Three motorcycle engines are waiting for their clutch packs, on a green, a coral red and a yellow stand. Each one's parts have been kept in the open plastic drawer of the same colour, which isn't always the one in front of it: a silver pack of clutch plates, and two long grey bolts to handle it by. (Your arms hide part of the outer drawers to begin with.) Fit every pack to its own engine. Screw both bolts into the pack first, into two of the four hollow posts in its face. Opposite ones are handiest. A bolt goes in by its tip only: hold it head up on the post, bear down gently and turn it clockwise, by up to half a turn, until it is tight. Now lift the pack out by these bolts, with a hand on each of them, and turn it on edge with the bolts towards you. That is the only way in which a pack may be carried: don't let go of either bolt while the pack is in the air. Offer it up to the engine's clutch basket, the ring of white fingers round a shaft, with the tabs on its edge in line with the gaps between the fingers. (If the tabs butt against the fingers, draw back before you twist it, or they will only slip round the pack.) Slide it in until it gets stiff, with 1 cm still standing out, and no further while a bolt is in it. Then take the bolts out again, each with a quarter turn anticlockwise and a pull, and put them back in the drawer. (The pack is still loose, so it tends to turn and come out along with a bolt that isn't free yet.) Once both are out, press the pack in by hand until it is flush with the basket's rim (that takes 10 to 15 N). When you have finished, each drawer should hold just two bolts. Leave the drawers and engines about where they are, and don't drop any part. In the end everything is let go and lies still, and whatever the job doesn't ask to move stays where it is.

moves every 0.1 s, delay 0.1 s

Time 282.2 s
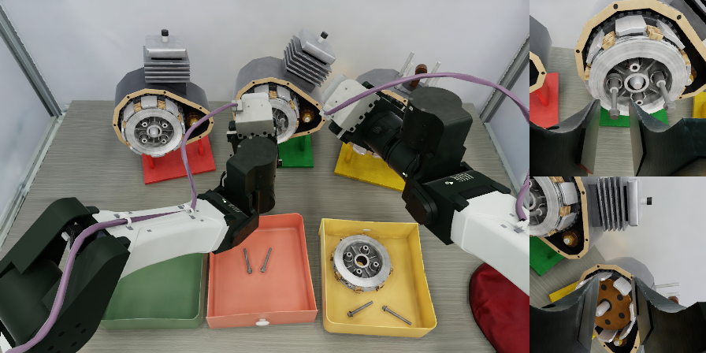C553 R540606368459514590556426537032 L499630376495507600599490506030

L500505500
L500505500
L500506500
L501506500
L501505500
L501503500
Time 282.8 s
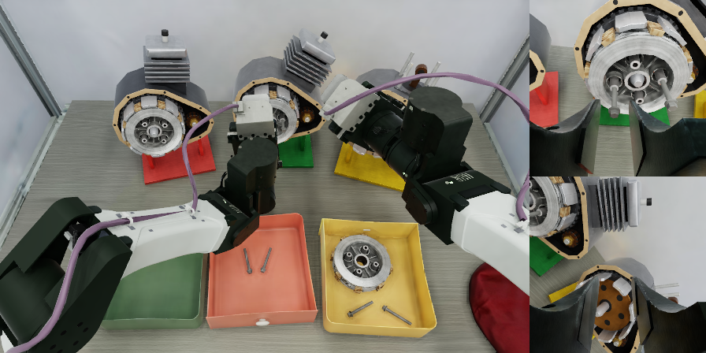C553 R540606368459514590556426537032 L499631376495507600599491506030

hold
hold
hold
L501499500500500500470
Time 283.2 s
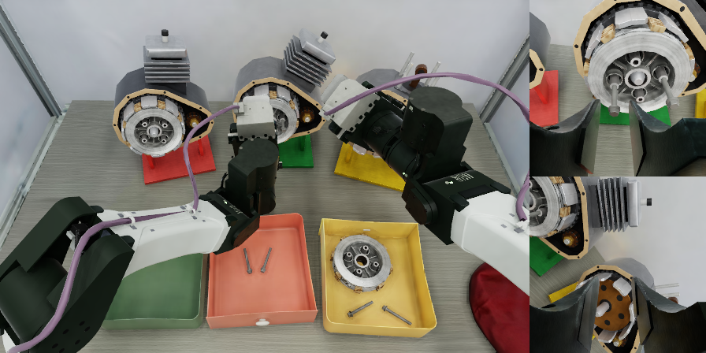C553 R540606368459514590556426537032 L499632376495508600599491506030

L501499500500500500470
L501499500500500500480
L501499500500500500491
L501499500500500500491
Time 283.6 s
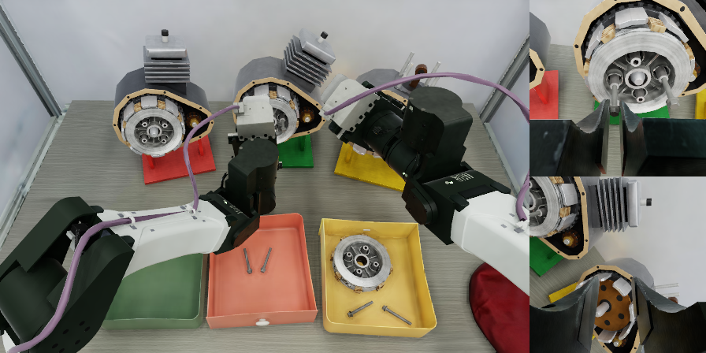C553 R540605368459514590556426537032 L499632376494508600599491506009

L501499500500500500491
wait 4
L501499498501499492491
L501499497501497485491
L499499498501495478491
L496499499501494473491
L496499499501494471491
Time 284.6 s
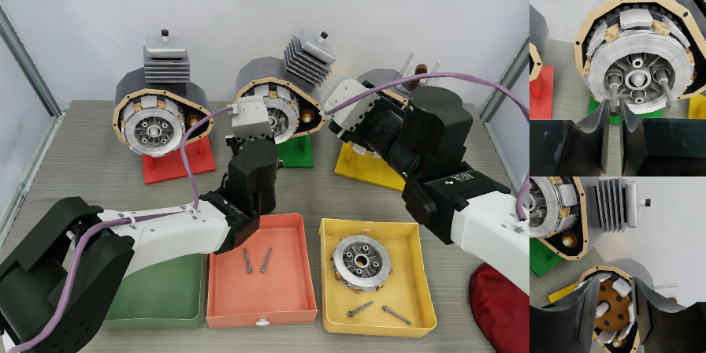C553 R540605368459514590556426537032 L499632376492508599597478510009

L496499499502494470491
L495499499502494469491
L495499499502494469491
L495499499501495469491
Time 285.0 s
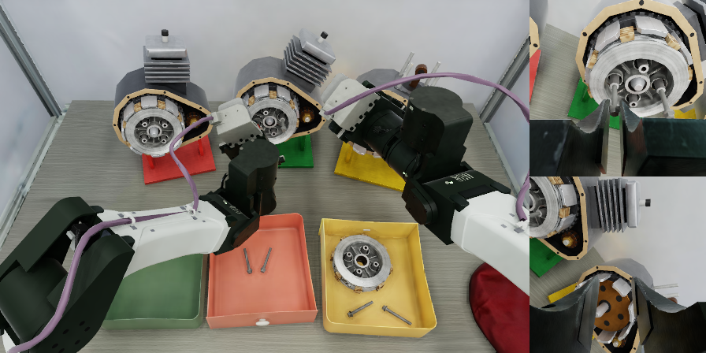C553 R540605368459514590556426537032 L499632376488510599589456515009

L496499498501495469491
L496499498501495469491
L497499498501496469491
L496499498501496470491
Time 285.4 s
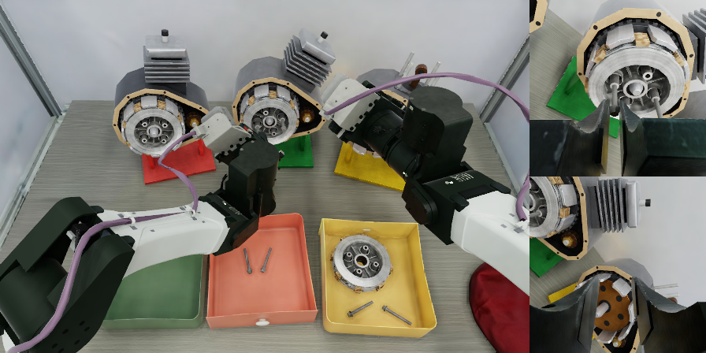C553 R540605368459514590556426537032 L499632376485512598573434519009

L497499497501497470491
L498498496500497470491
L499498495500497470491
L499498495500497470491
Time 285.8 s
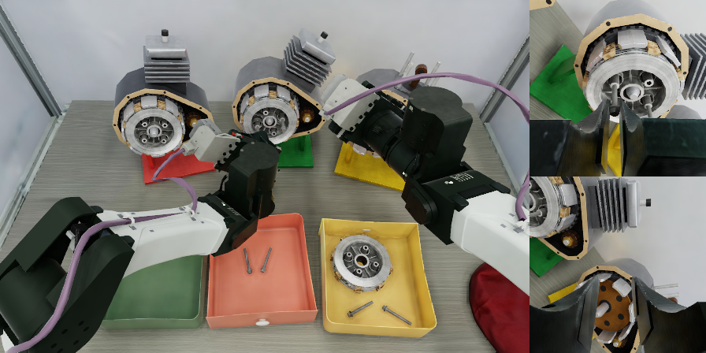C553 R540606368459514590556426537032 L499632376483515597551417522009

L499498494500497470491
L499498494500497470491
L499498493500497471491
L499498493500497471491
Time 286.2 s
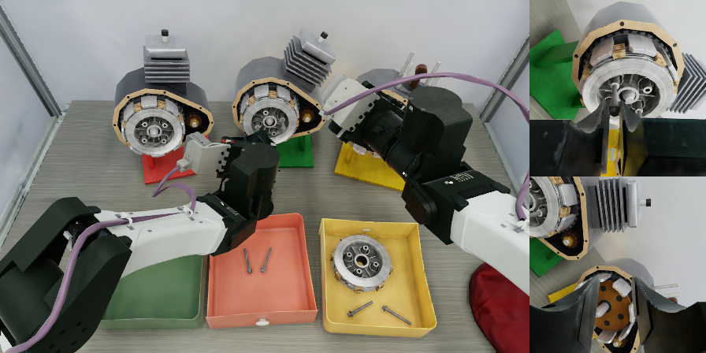C553 R540606368459514590556426537032 L498632376482519597522405523009

L499498493500497471491
L499498494500499478491
L499498495500500485491
L499498495499501492491
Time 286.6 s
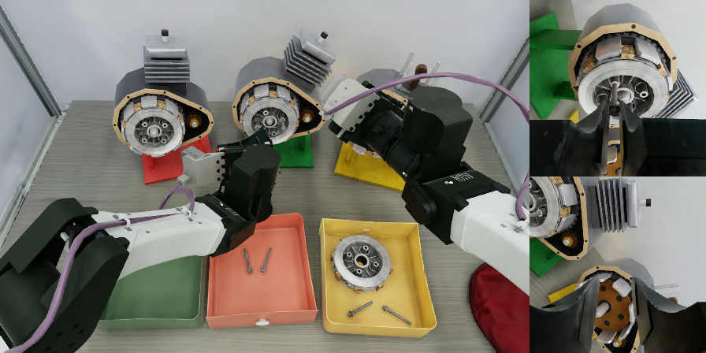C553 R540606368459514590556426537032 L498633375483522596502403523009

L499497496499502496491
L499497496499502497491
L499498496499502498491
L499498496
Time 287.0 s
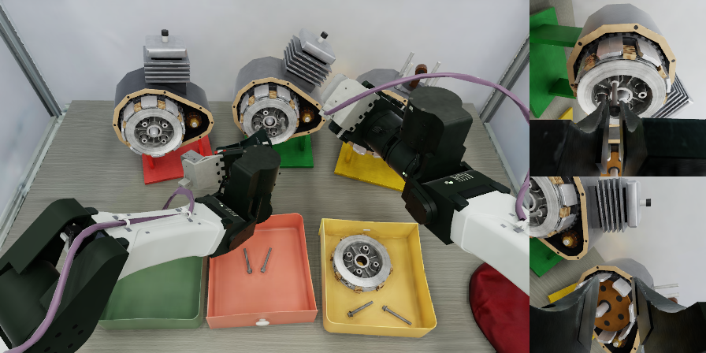C553 R540606368459514590556426537032 L498633375484523596496403523009

L499498497
L499498498
hold
hold
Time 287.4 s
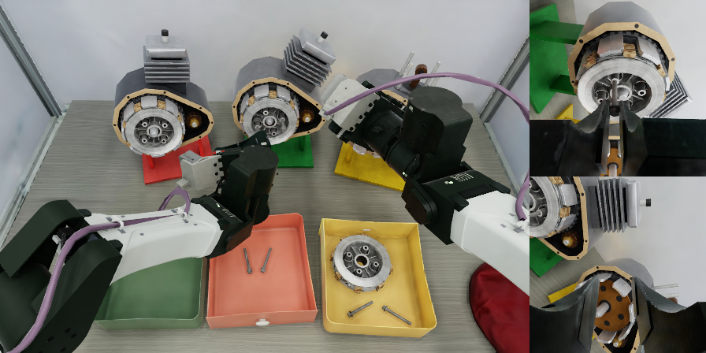C553 R540606368459514590556426537032 L498632374486524596496403524009

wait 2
L500498495
L500497489
L500496483
L501495479
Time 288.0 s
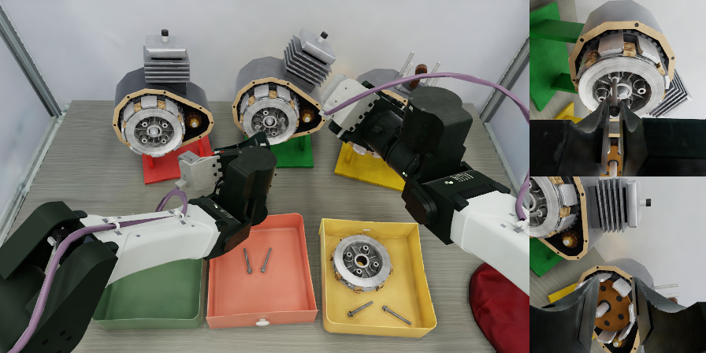C553 R540606368459514590556426537032 L498632372487525596497403525009

L496496475499500505491
L487495472498500508491
R489509498498505505500 L475497470496501514491
R477516496497511509500 L468498469494502519491
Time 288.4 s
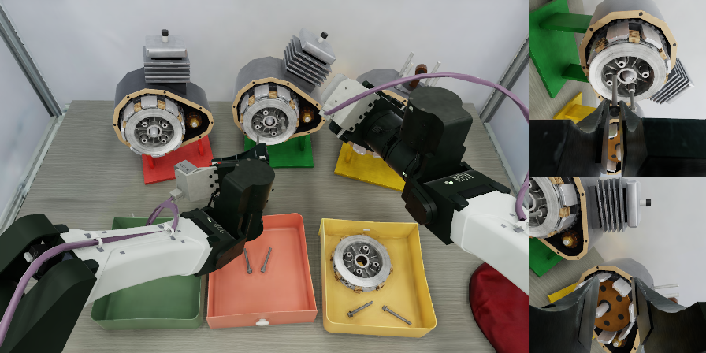C553 R539606368459514590556426537032 L496632363490527596502404527009

R478517496497511509500 L475500478495502517491
R479523496495515512500 L475505479493503520491
R486526498494520514500 L473510477492504522491
R495522499495519512500 L477514481492503520491
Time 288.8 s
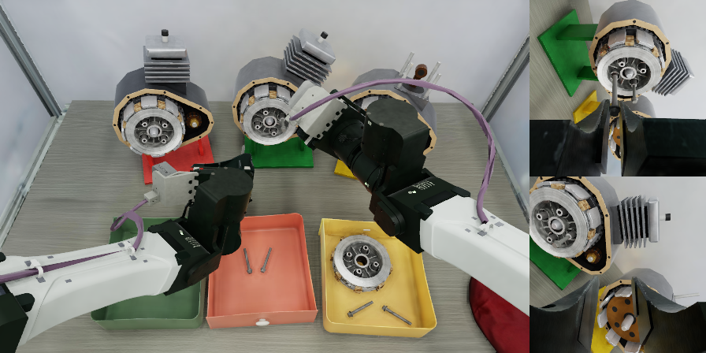C553 R528609366462513591562431536032 L490629356491529595515406530009

R487525497494520513500 L474512479492503521491
R485523496494522514500 L473510480493504522491
R492515498496519513500 L475513484493502519491
R487516498496520514500 L473513483493502521491
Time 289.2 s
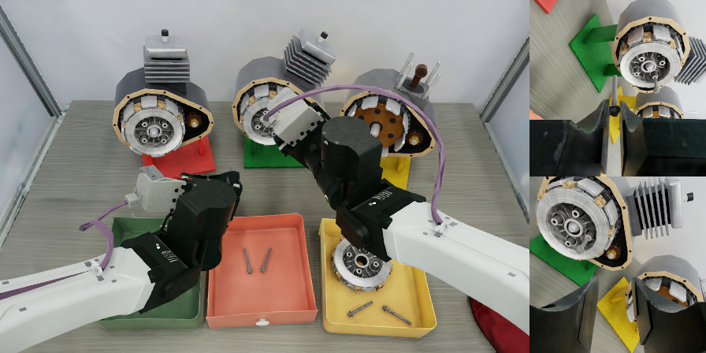C553 R518619365475517595574440530032 L484632347493535594535413535009

R487515498496522516500 L472512483492503523491
R492508500498520514500 L476515486493502520491
R488514500497518513500 L473515484492503522491
R490518502496518512500 L472516484492503523491
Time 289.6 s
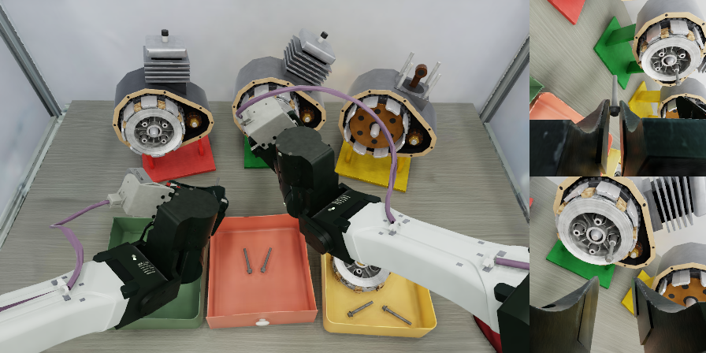C553 R512622365484517597583449522032 L479633343493538592548420536009

R497515518497517510500 L469521480490505527491
R502517528497514506500 L467520478489505528491
R510515522497510503500 L467521480489506529491
R514511512497508501500 L467522480489506530491
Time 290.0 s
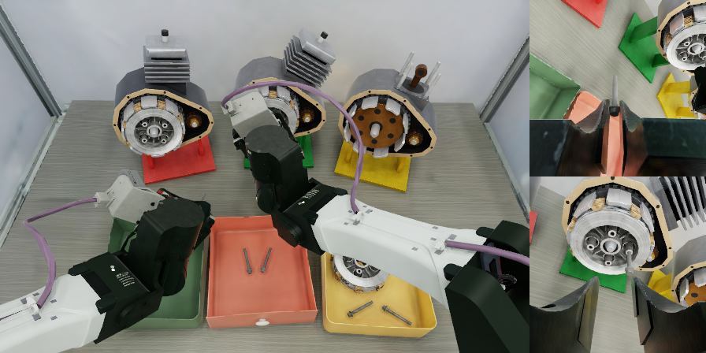C553 R506625370492517598589457514032 L473636337492542590565434537009

R517506505497507500500 L467526482488506530491
R515503502498506500500 L468526483488506531491
R513502502498505499500 L469526485489506530491
R513503502498505499500 L469526485489506530491
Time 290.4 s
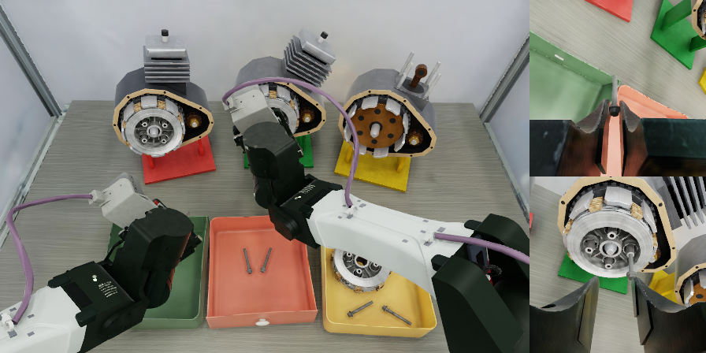C553 R507627371495518598590458512032 L465642330488549586584458535009

R512503502498504499500 L469526487489506530491
R509501501499503500500 L469524489490506530491
R505499500 L471526492491506528491
R501498499 L472527493491505527491
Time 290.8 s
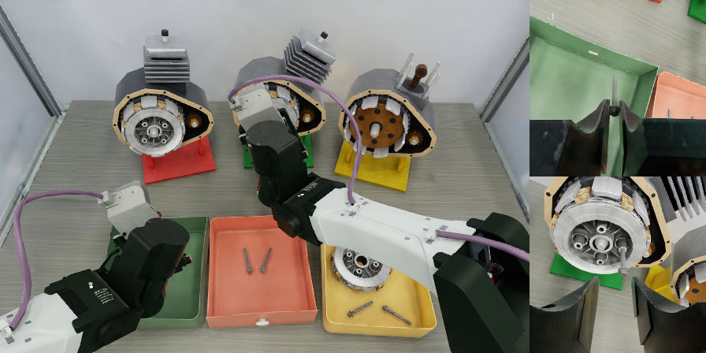C553 R510628372499520598590458510032 L459649326484553583594482530009

R499498499 L478529497494503520491
R499497499 L484528501497501514491
R499498499 L489526504499499510491
R499498499 L492515507502498506491
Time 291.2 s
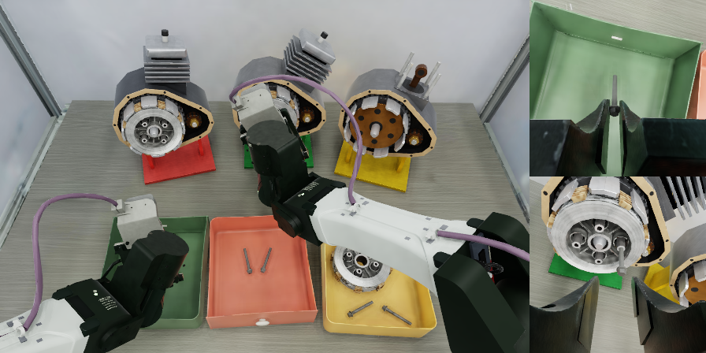C553 R510628372499520598590458509032 L455659323480557580597499525009

R499498499 L495509509503497504491
R499498499 L495507509504496503491
R499498499 L495510508503496503491
R499498499 L494512507503496503491
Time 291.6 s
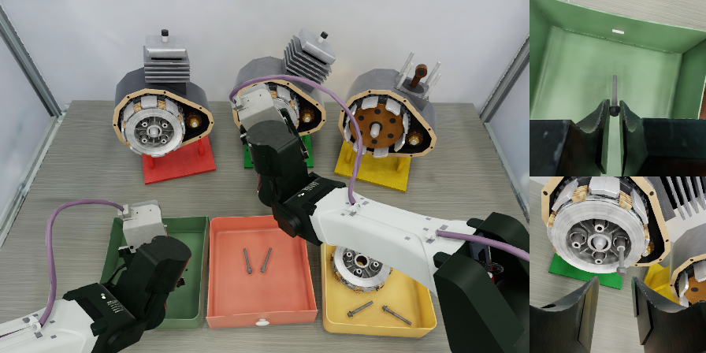C553 R510628372499520598590458509032 L455662324480556580597500524009

R499498499 L493511506503496503491
R500498499 L493509507503496503491
R500498500 L493508507503496503491
R500498500 L494506507503496503491
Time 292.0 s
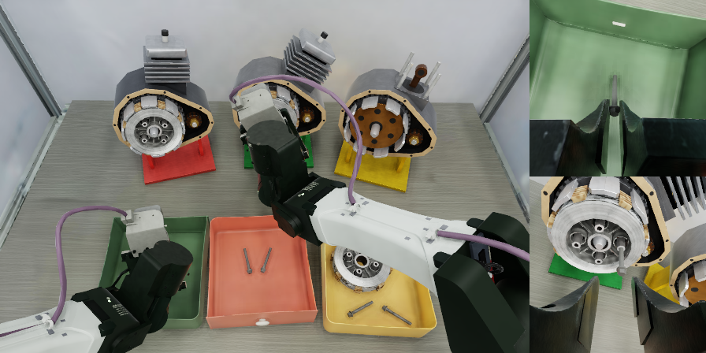C553 R510628372499520598590458509032 L455664324480556580597500524009

L493504506503496503491
R500498499 L493502506503496503491
L493501506502496503491
L492501505502496503491
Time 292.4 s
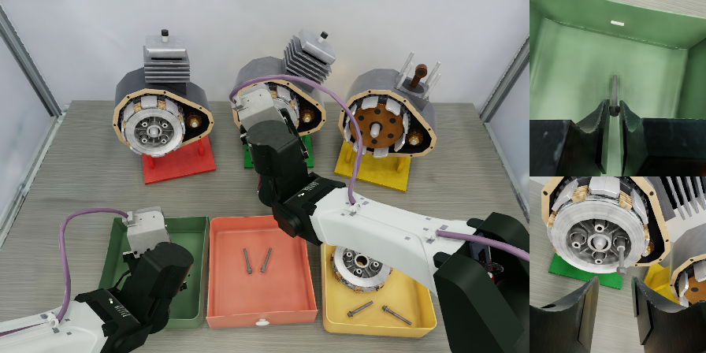C553 R510628372499520598590458509032 L455665324481556581597499524009

L492502505502496504491
L493501505502496504491
L493500504502496503491
L494497503502497502491
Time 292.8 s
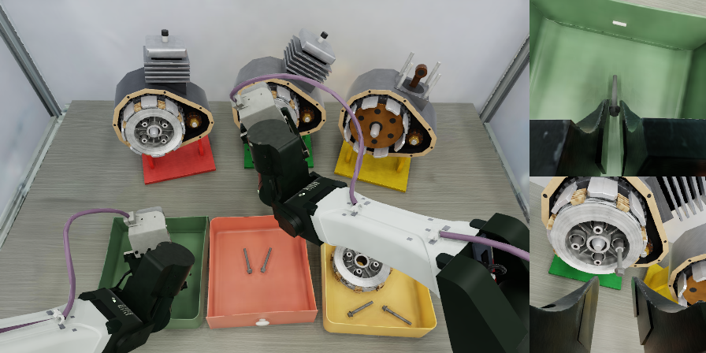C553 R510627372499519598590458509032 L455667325479555580597501525009

L496496502502498501491
L499497501
L500498500
hold
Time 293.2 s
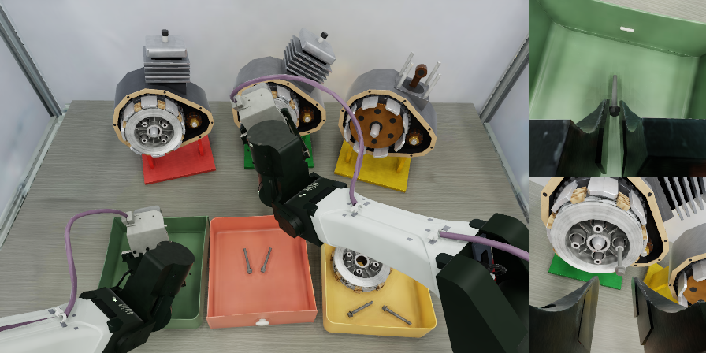C553 R510627372499519598590458509032 L453666325476554581596502528009

L502499500
L502499500
hold
L502499500
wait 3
R500502504 L501499500500500499514
R501503507 L501499500500500499514
R501503507 L501499500500500499513
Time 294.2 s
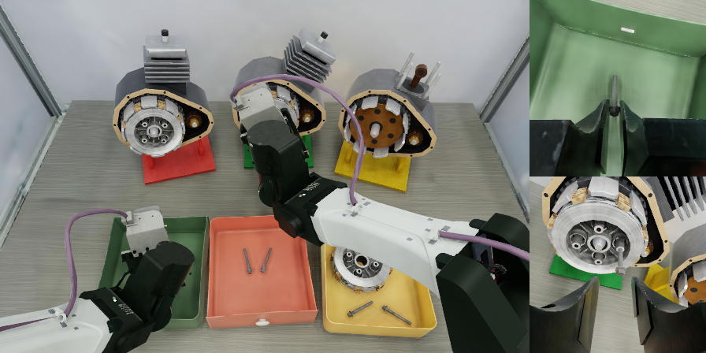C553 R510627372498519598590458510032 L453666325476553581596502528016

R501503510
R502504512
R501505512
R500505514
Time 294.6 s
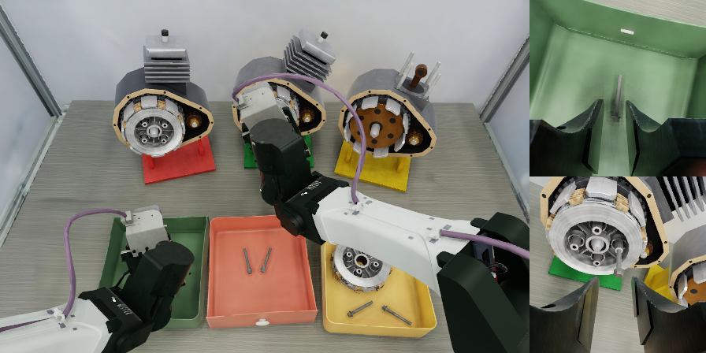C553 R511627373498519598591459510032 L453666325476553581596501528023

R499506515
R498508515
R498510513
R498511511
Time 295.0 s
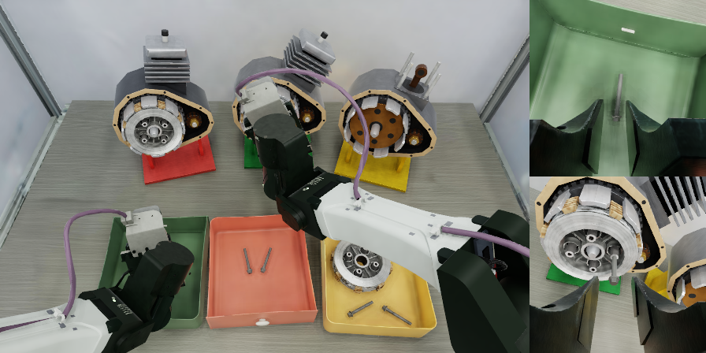C553 R512627375498518598591460509032 L453666325476554581596502528023

R498509509
R498507508
R498508508
R498508508
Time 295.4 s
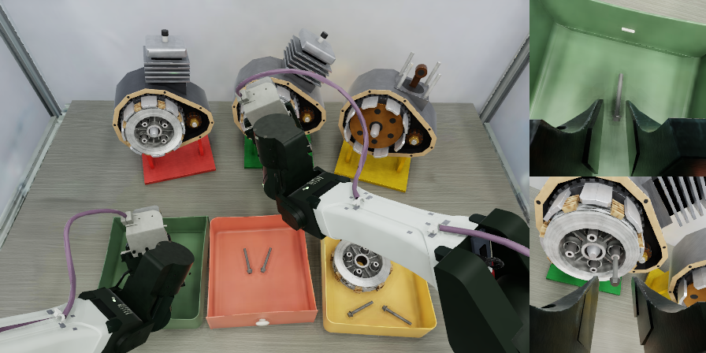C553 R511627375498519598591460510032 L453666325476554581596502528023

R499508507
R500506504
R500502502
hold
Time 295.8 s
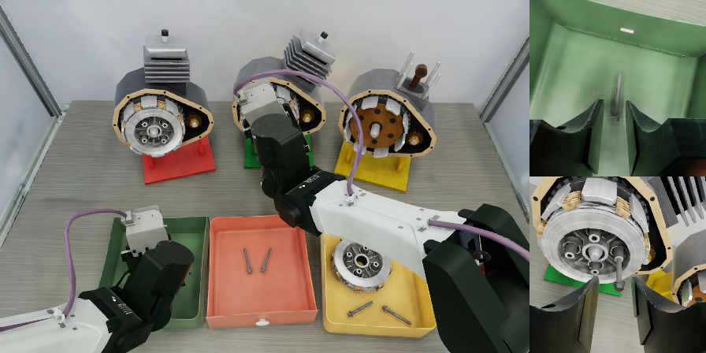C553 R511630377499520598590458510032 L453666325476554581596501528023

R500498500
hold
hold
hold
R500501499499500500468 L502492497
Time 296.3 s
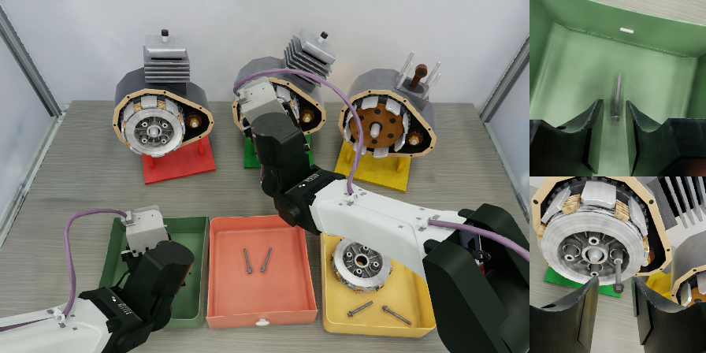C553 R511629377498519598590458510032 L453666325476554581596501528023

R500500499499500500468 L503483494500501500500
R500501499499500500480 L503475492
R500501499499500500492 L504472489
R500501499499500500492 L497475488497500502500
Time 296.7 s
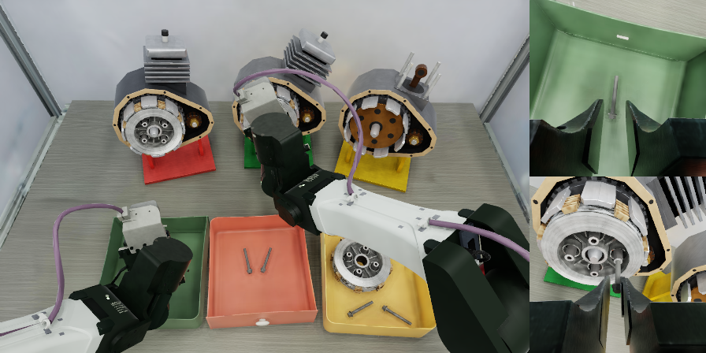C553 R511629377499519598590458509009 L455658325479553582596497527023

R500501500499500500492 L488480487495498503500
R499501498500499494492 L472484488490497503500
R497500496500497487492 L460487490486497501500
R497500495500496485492 L458492491484498501500
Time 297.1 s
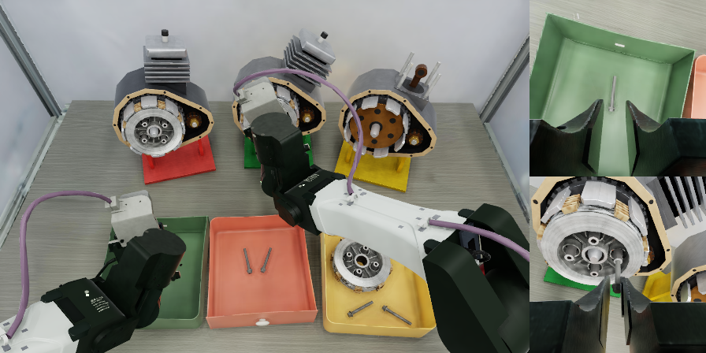C553 R511629377498519598590457510009 L451650323478556580596496529023

R498501496500496481492 L459494491482501500500
R499501496501497480492 L463497488480504500500
R499501497501497479492 L464497489479505499500
R499501497501497478492 L462495489479505498500
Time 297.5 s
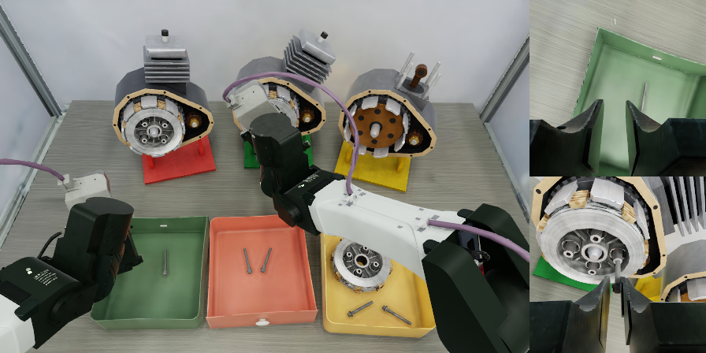C553 R511629377497520598582444514009 L436645324475566570593498536023

R499501497501497478492 L464494489479507497500
R499502497501498478492 L466495489479507497500
R499502497502498478492 L466497489478507496500
R499502497502498478492 L467499489477508495500
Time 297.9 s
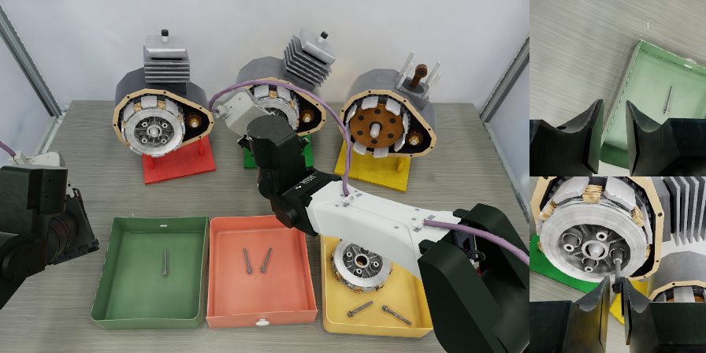C553 R511629377496520598571432517009 L424639324476575561593499538023

R499502497502498479492 L467499489478507495500
R499501497502499484492 L480502490484508496500
R499501497502500486492 L486504489486508496500
R499501497502500488492 L488505489487507496500
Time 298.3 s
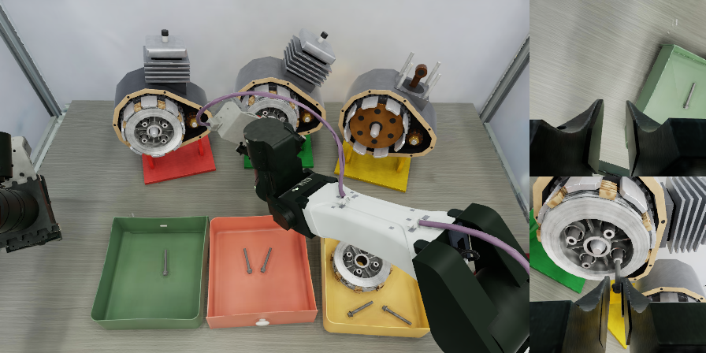C553 R511629377495520598557420519009 L413636324479585548593502537023

R499501497502500489492 L484503493488505496500
R499501497502501490492 L482503495489503497500
R499502497502501491492 L487504494490504497500
R499502497502501493492 L492504494491504498500
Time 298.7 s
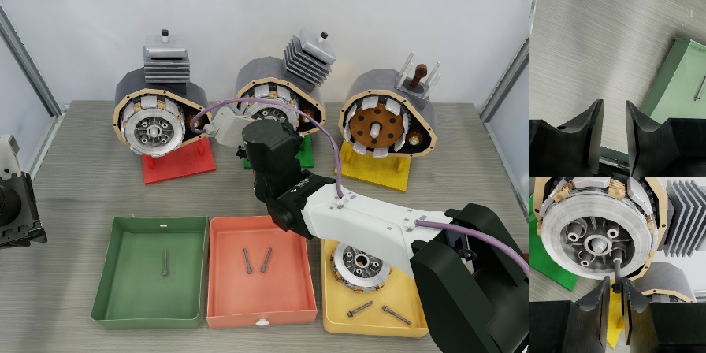C553 R511629377495521598550416520009 L407635323481589541593503537023

R499501497502501494492 L493504495492504498500
R499501497501501495492 L493504495493503498500
R499501497501501495492 L493504496494503498500
R499502497502500489492 L496505496495503498500
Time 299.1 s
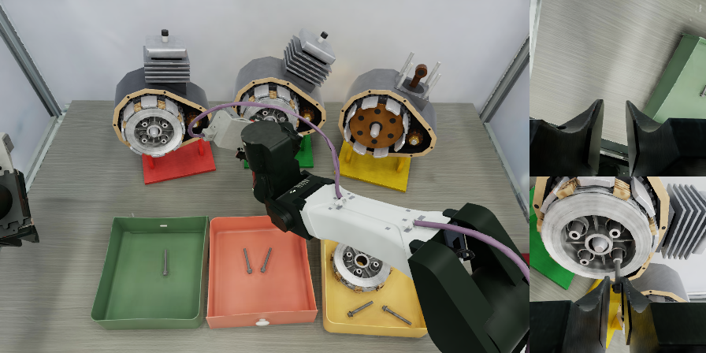C553 R511629377496521598545413520009 L404635323482591537593504536023

R499502497502499482492 L499505497496503498500
R499502496503498476492 L501506498497503498500
R499502496503497473492 L500505498497502499500
R499502495503496472492 L500505499497502499500
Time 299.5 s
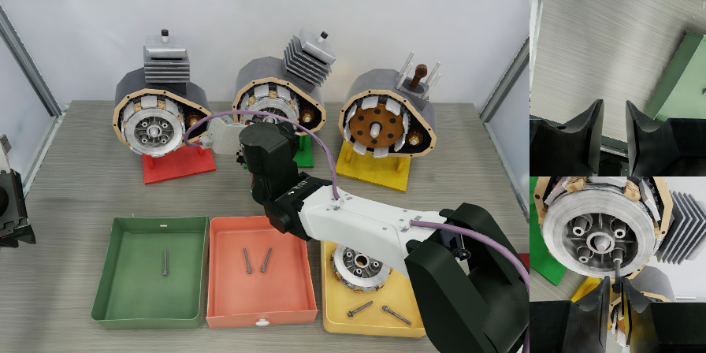C553 R511629377496521598529407521009 L404635322483592536594503535023

R499502495503496471492 L500505499498502499500
R499502494503496471492 L500503499
R499502494504496471492
R499502494504496471492
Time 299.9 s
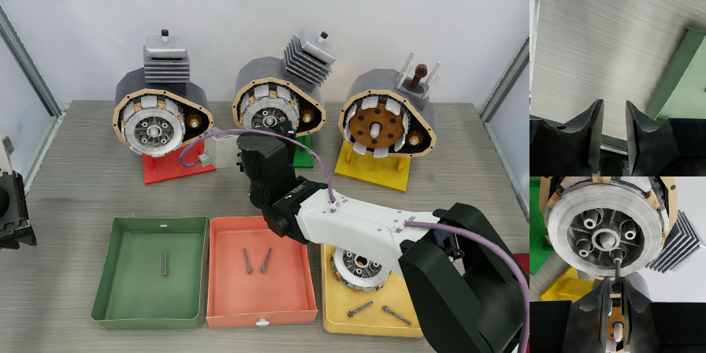C553 R511629377496522598502402522009 L404636322485593534594503533023

R499502494504496471492
R499502494503496471492
R499502493503496471492
R499502494503497478492
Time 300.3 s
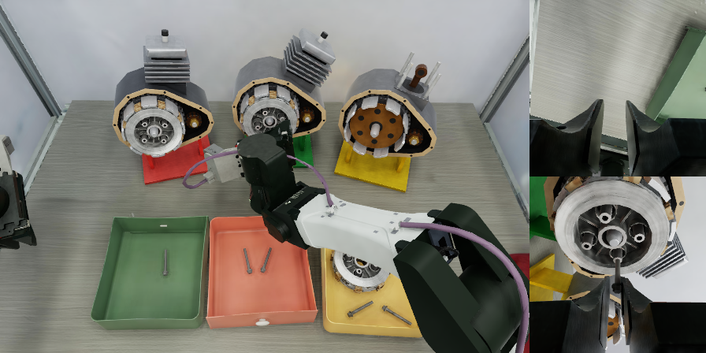C553 R511629376496522597475405520009 L404636322485593534594503533023

R499502494503498486492
R499502495502500492492
R499502495502500496492
R499502495502501498492
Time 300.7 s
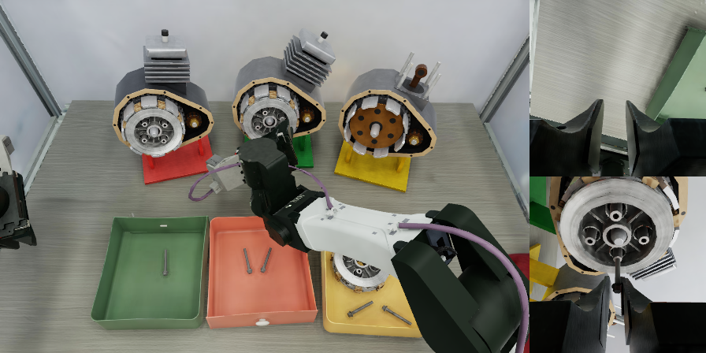C553 R511629376496522597465408519009 L404636322485593534594503533023

R499502495
R499501495
R499501496
R500502498
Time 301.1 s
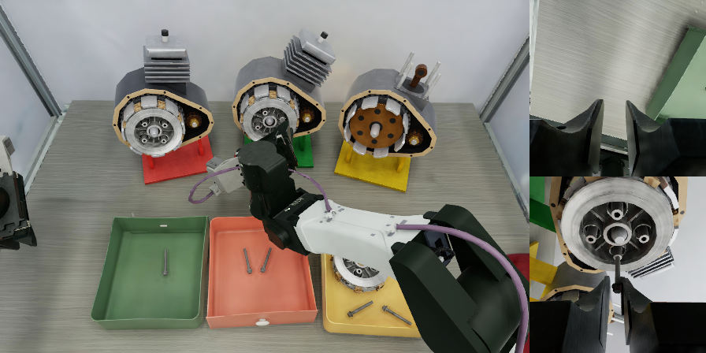C553 R511629375497520598463409518009 L404636322485593534594503533023

hold
hold
hold
hold
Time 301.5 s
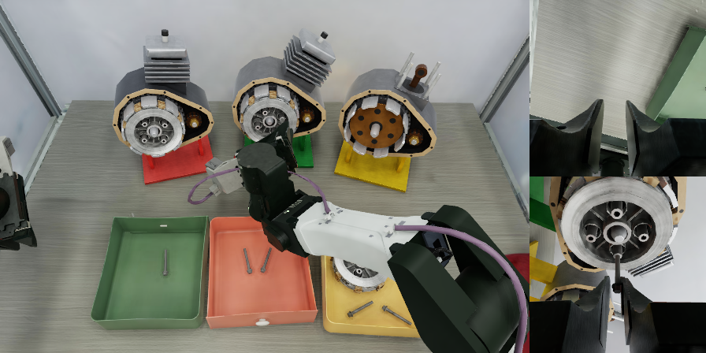C553 R511629375497520598464408517009 L404636322485593534594503533023

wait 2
R500500494
R500499487
R500498481
R500496477
R495496473495499504492
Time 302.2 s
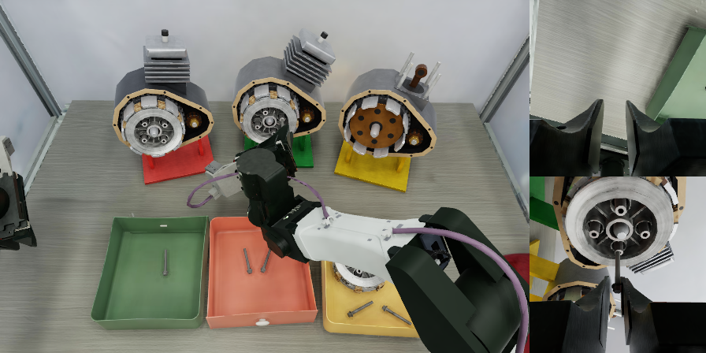C553 R511632371497520598463409517009 L404636322485593534594503533023

R492490471494501510492
R488484468491503518492
R485484465489504523492
R483489466487505526492
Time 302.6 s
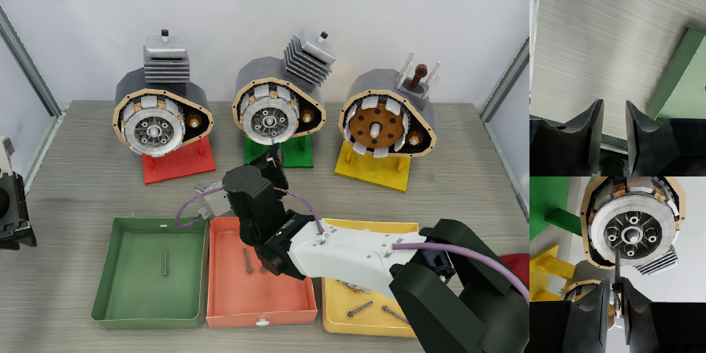C553 R506634364494526596468408523009 L404636322485593534594503533023

R481491468486506527492
R481493469485507528492
R482494470484507528492
R481494470484507528492
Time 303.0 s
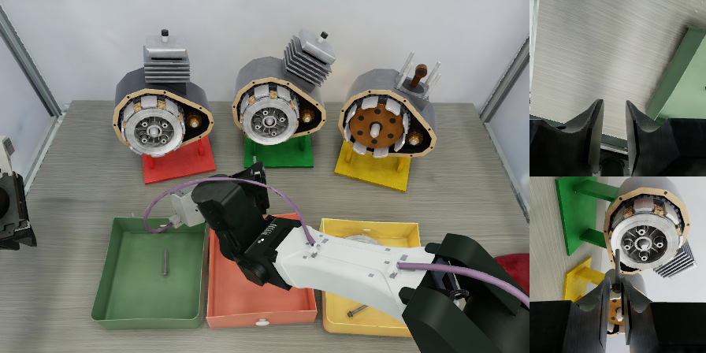C553 R496636353489538592492407537009 L404636322485593534594503533023

R479495471484506529492
R475496471483506529492
R473498472483505529492
R471500473482505529492
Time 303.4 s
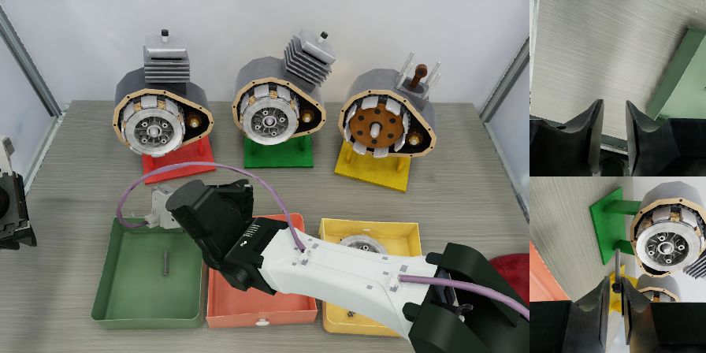C553 R490637347484545588514413547009 L404636322485593534594503533023

R470506474482504528492
R468511475481504527492
R466515476481504526492
R463518476480504526492
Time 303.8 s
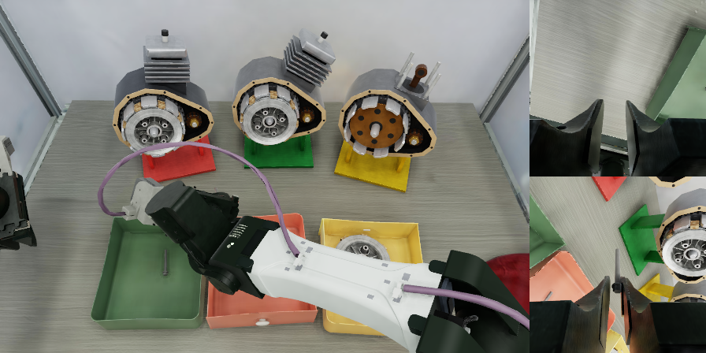C553 R479638340473551582539429558009 L404636322485593534594503533023

R462519476480503525492
R460518477481503526492
R458515479481503526492
R455514480482503527492
